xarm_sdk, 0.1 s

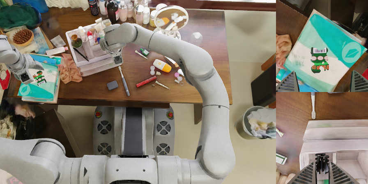R 606 121 185, 40 15 -90, -34 94 1, 23. L 468 498 158, 15 9 -98, -50 87 0, 101. Camera -13 -10 1306, 32 -1 -95, 1 -100 1
right.set_servo_cartesian([606.2, 121.3, 185.4, 179.5, 25.2, -160.4])
right.set_gripper_position(162)
left.set_servo_cartesian([467.7, 498.3, 157.8, 179.9, 10.0, -150.0])
left.set_gripper_position(717)

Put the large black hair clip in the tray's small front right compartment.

right.set_servo_cartesian([607.2, 119.6, 180.2, 180.0, 25.2, -160.2])
right.set_gripper_position(268)
left.set_servo_cartesian([467.7, 498.5, 157.8, 179.9, 10.0, -150.0])
left.set_gripper_position(726)
